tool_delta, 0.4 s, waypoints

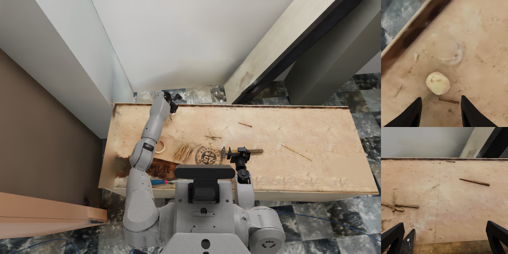R 277 1232 430, 0 37 93, 100 1 -1, 89. L -151 1306 760, 15 98 13, 68 0 -73, 43. Camera 1378, -1 90 43, 100 1 0

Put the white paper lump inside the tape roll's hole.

R502499500 L485493554501498499512
